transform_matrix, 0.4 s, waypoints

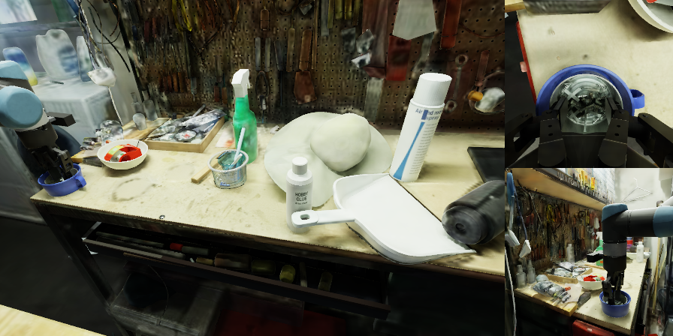R 430 117 40, 1 -1 -100, -11 -99 1, 46. Camera -20 -600 443, 79 27 -55, 27 -96 -7
matrix: 0.994 -0.110 0.005 0.430 -0.110 -0.994 -0.009 0.117 0.006 0.009 -1.000 0.040; gripper: 0.046

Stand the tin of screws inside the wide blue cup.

matrix: 0.994 -0.110 0.005 0.429 -0.110 -0.994 -0.009 0.116 0.006 0.009 -1.000 0.039; gripper: 0.085
